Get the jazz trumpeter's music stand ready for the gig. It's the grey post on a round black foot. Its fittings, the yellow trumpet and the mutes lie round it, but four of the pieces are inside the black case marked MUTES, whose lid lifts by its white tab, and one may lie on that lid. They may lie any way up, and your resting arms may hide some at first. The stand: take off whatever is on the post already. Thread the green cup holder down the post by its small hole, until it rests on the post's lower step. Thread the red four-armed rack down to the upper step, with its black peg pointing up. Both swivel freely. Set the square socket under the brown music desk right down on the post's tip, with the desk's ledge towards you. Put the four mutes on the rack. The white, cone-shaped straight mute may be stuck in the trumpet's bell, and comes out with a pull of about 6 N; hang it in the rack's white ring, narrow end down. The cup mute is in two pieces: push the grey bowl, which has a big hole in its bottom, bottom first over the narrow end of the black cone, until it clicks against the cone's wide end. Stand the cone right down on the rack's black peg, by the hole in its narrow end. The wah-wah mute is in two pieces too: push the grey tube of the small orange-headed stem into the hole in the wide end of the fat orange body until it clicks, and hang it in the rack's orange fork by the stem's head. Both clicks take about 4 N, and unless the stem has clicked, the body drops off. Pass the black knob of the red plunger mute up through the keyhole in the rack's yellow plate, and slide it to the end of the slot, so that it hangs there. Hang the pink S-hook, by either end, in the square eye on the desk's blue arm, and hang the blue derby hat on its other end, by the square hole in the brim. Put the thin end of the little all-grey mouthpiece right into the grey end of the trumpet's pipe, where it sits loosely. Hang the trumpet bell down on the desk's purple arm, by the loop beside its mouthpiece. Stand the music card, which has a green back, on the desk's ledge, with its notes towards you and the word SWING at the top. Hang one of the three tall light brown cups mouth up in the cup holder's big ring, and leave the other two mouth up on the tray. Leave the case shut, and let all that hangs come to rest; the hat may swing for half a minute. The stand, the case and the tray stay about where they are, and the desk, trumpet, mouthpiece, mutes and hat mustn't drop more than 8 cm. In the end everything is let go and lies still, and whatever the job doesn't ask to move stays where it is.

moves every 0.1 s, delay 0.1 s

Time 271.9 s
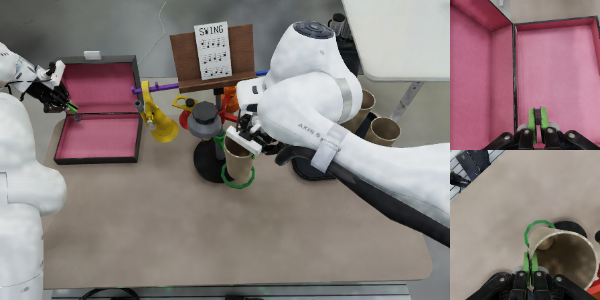C558 R521677353478597493423488563004e598612256 L379722428550587501501501400009e394654318

R499501502
hold
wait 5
R500504500497500500495
R500509500494500500495
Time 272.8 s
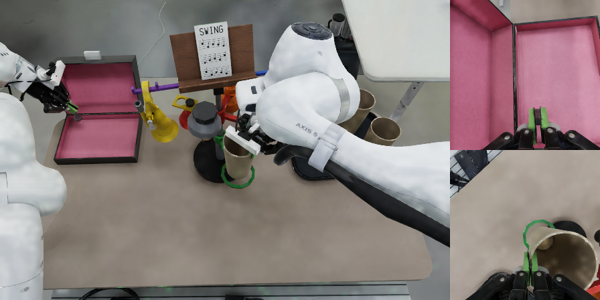C558 R520678354478597492423488563004e597612257 L379722428550587501501501400009e394654318

R500519503495499500495
R500525504
R499529501
R499531501
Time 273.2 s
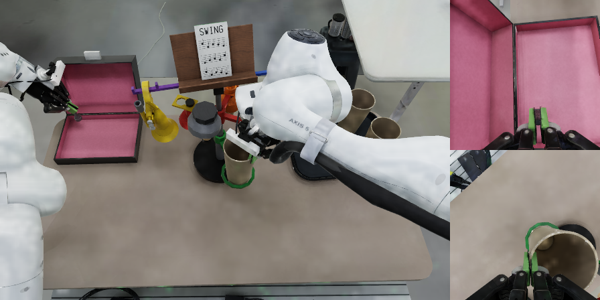C558 R521687355478597487423491563004e596613260 L379722428550587501501501400009e394654318

R499530501
R499527502
R499517501
R499513500
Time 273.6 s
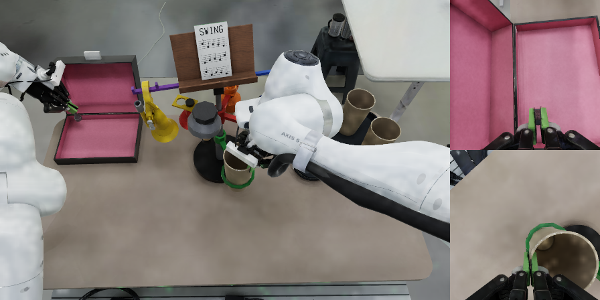C558 R521698355478597487423491563004e595613261 L379722428550587501501501400009e394654318

R499513500
R499513500
R499511500
R499508499
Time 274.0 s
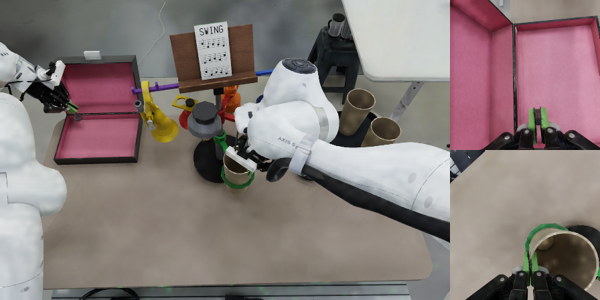C558 R520703356478597487423491563004e594614262 L379722428550587501501501400009e394654318

R500508499
R500509499
R500508499
R500509499
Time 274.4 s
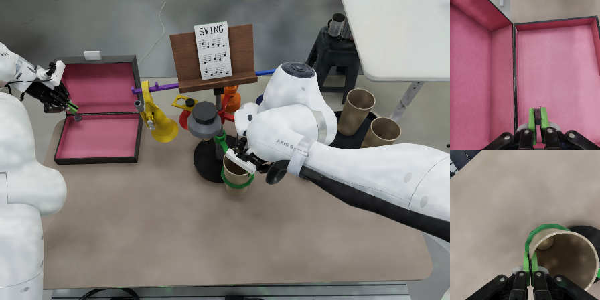C558 R520705356478597488423490563004e594614263 L379722428550587501501501400009e394654318

R500506499
R500504499
R500501498
R500501498499500499520
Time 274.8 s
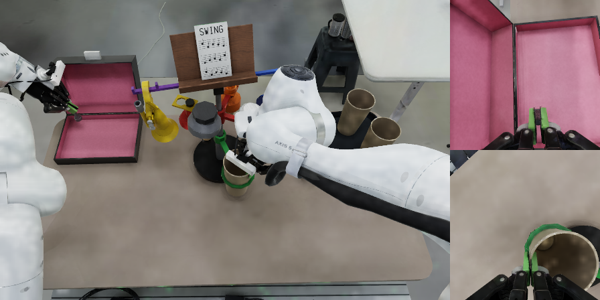C558 R520707356478597488423490563004e593614263 L379722428550587501501501400009e394654318

R500501498499500499520
R500501498499500499520
R500501500500500500516
R500500502501500500507
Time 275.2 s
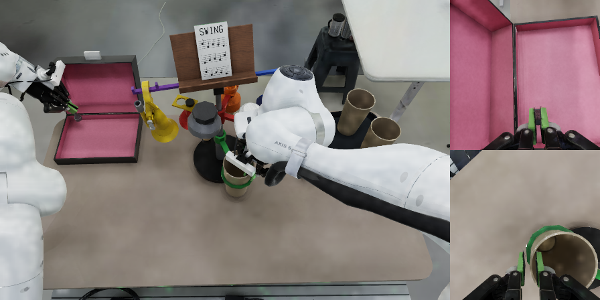C558 R520707355478597487423491563021e593614263 L379722428550587501501501400009e394654318

hold
hold
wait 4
R502490501 L510496491496498497492
R504480502 L519493482492496495492
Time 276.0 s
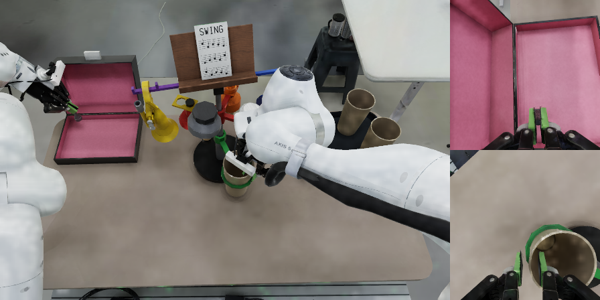C558 R520707356478597488423491563025e593614263 L379722427550586500501499400009e394653318

R503469500501504499500 L524489477490496494492
R501466498503507498500 L523490477490496494492
R492475491506511496500 L523491477490495494492
R485485485507515495500 L523491478491495493492
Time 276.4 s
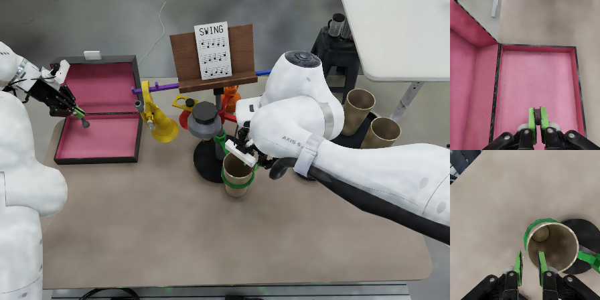C558 R520695356479598493428490569025e596613259 L389719418558581491507485401009e396649316

R480491484509516494518 L525490477491495493492
R482490486509516494518 L524491477491495493492
R483487487508517494516 L524491477491495494492
R483487486507517494506 L525491478490495494492
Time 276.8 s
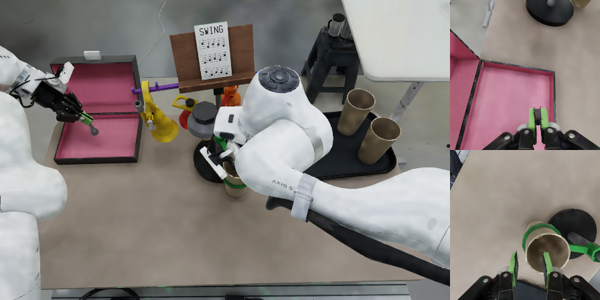C558 R513690350487599509445486583040e597612253 L399715408567573485512470405009e399643312

R482487486507516494500 L524490478490496494492
R482487486507516493500 L524491478491496493492e500484486
R481487487506517493500 L524490477491495493492e499482484
R480488488506517492500 L523491476491495494492
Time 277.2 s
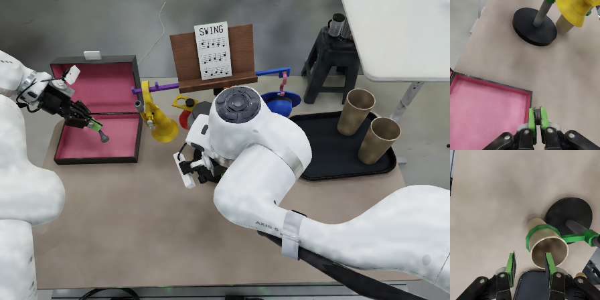C558 R505684343499598521466480592043e595612251 L410711399575564480514456412009e401638307

R479488488507516493500 L523491477491495494492
R478488487508517495500 L526491478490495494492
R480489488510514501500 L525491478490495494492
R483491491512511506500 L524490478491496493492
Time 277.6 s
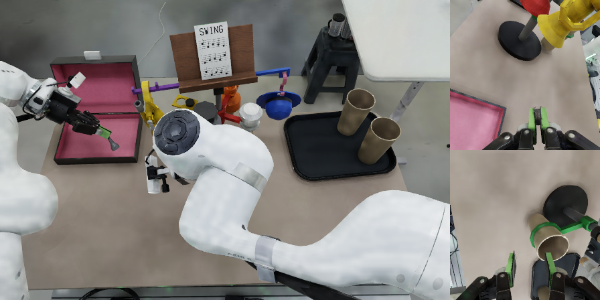C558 R495680338512595530487472595043e590613253 L419707389581553477516442420009e402631301

R484493491514510508500 L524490477491495493492
R484494489514511508500 L524491477490495494492
R482495491514511507500 L525491477491495494492
R483496492514510507500 L525491479491495494492
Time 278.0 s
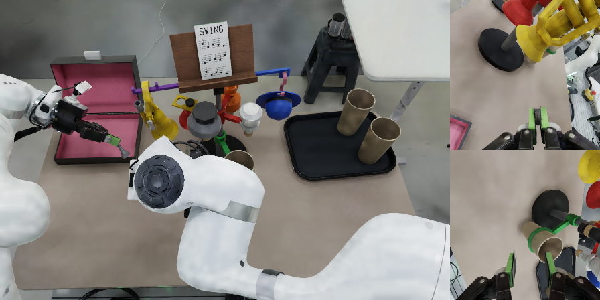C558 R487676333508588546507453588043e590613250 L429702380588542476514430430009e403626294

R482497492515511507500 L524491478491495494492
R482498492515511506500 L524490478491495494492
R481500494515511505500 L525491478490495494492
R481501495515511505500 L525492478490495494492
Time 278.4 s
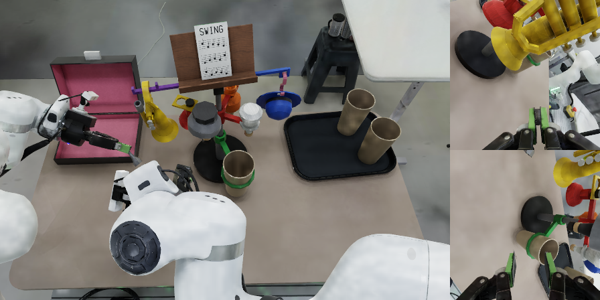C558 R480675330508577563525437574043e588613250 L439698370593530477512419442009e402621286

R481504496516511504500 L525491478491495494492
R482506496516511503500 L525490477491495494492
R482510498515510502500 L525490477491495494492
R484512500514508501500 L524492478491495494492
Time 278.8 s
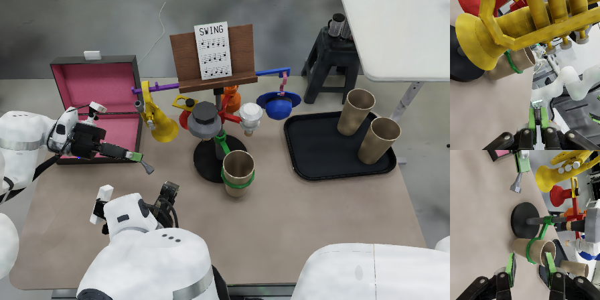C558 R472678327515562577539424553043e579616254 L450694361597517481507411455009e400617277

R492513509509505500500 L522492480491496494492
R499512516504503500500 L519493483493497495492
R503508518 L516494487494497497492
R501504509 L509497492497498499492
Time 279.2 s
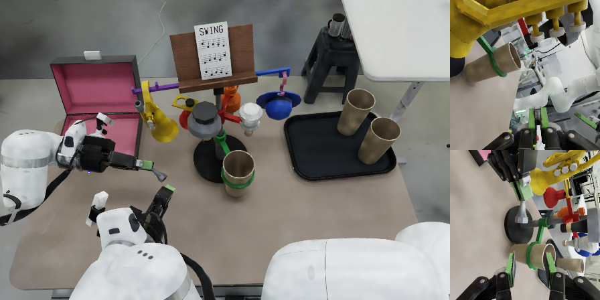C558 R469684331520553583542419542043e571619259 L458691353599507485502406466009e398614270

R500502501 L507497493498499499492
L507497493497499498492
L509497492497499498492
L508498493497499499492
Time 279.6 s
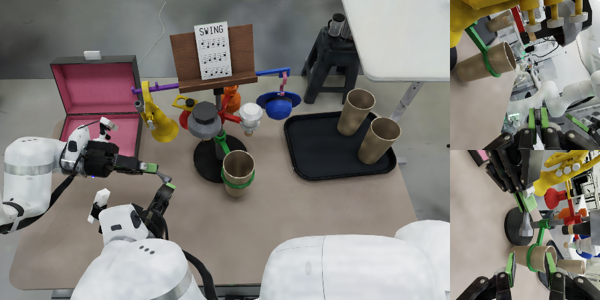C558 R469685332520553583542419542043e571619260 L461690351599504487500405470009e396613267

L506497495498499499492
L507497495498499499492
L506498494498499499492
L506498495498499499492
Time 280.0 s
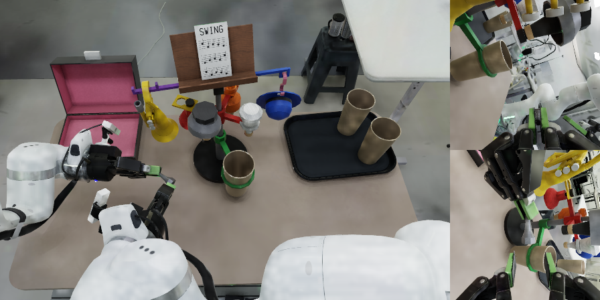C558 R469685332520553583542419541043e571619260 L463689348599501488498404473009e395613265

L504499497
L503500498
L501499499
hold
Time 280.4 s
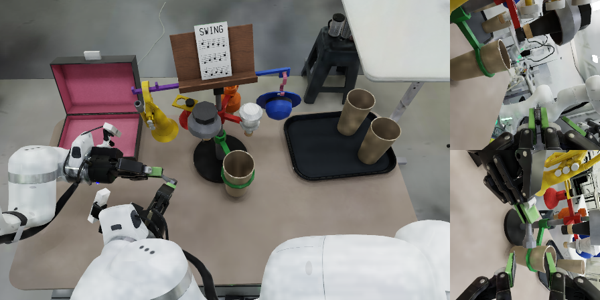C558 R469685332520553583542419541043e571619260 L464688348599500489497403475009e395612263

R501505508
R502508514501499499500
R500511516
R499507508
R500504505
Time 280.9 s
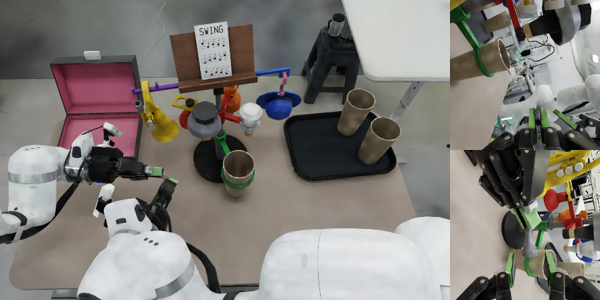C558 R470687337520552583541419541043e571620261 L464688348599500489498403475009e395612263

R500504506
R501506508
R500506507
R500505506
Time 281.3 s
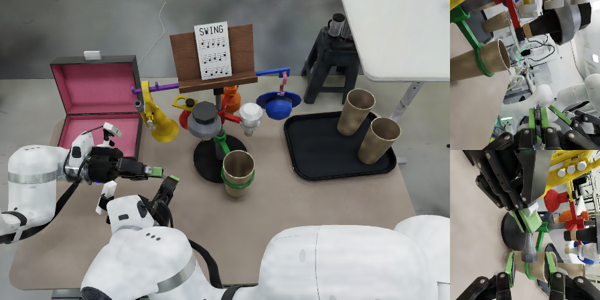C558 R471689339520552583541419541043e570620262 L464688347599500489498403475009e394612263

R500504506
R500505506
R500503504
R499502501
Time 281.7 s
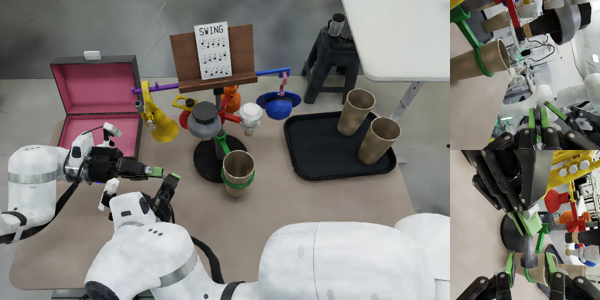C558 R471690342520552583541419541043e570620263 L464688347599500489498403475009e394612263

R499501500499499500460
R499501500499499500460
R500501500500499500460
R500501500500500500470
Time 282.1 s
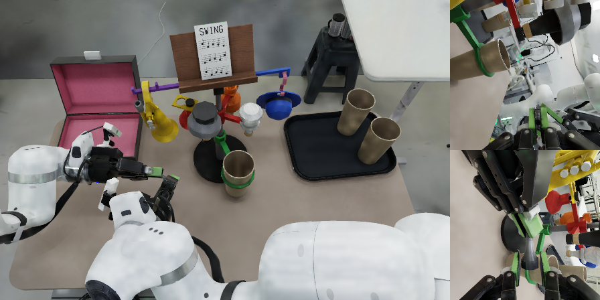C558 R471690342519552583541419541023e570620263 L464688347599500489498403475009e394612263

R500501500500500500477
R500500500500500500477
R500500500500500500477
L500500500500500500528
L500500500500500500528
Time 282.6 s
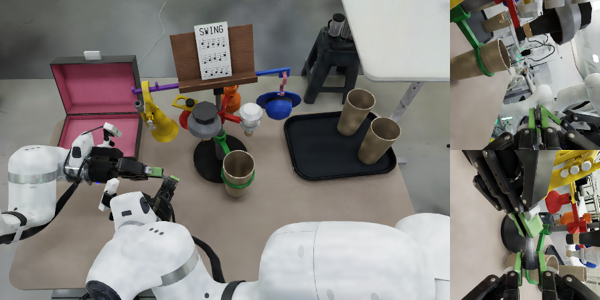C558 R471690342519552583541419541023e570620263 L464688347599501489498403475009e394612263

L500500500500500500527
L500501500500500500517
L490501501500500500507
L480501502
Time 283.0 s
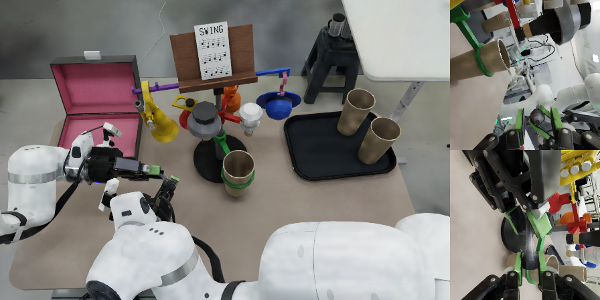C558 R471690342519552583541419541023e570620263 L464688347599501489498403475037e394612263

L470500504
L468500506
R504490505502497495490 L475501516502498506500
R507479511505495490490 L482501525503496511500
